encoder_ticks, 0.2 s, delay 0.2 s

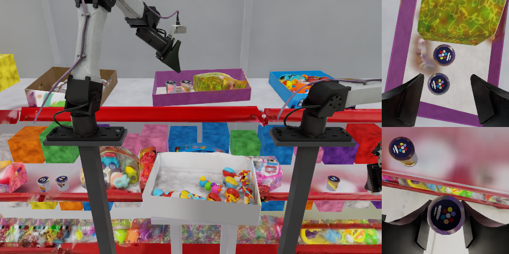R joints -80 178 95 -3 -55 -90, 185 -672 86, 82 10 -56, 17 -98 7, 45. L joints -17 114 84 -25 41 41, 423 85 483, 22 -75 -63, -95 -30 3, 74. Camera -697 13 763, 90 1 -44, 1 -100 0
1134,4068,3126,2016,1417,1023,45,1856,3348,2999,1761,2515,2519,74

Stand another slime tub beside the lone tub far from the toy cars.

1148,4090,3143,1993,1386,1053,34,1843,3358,3022,1778,2505,2509,74
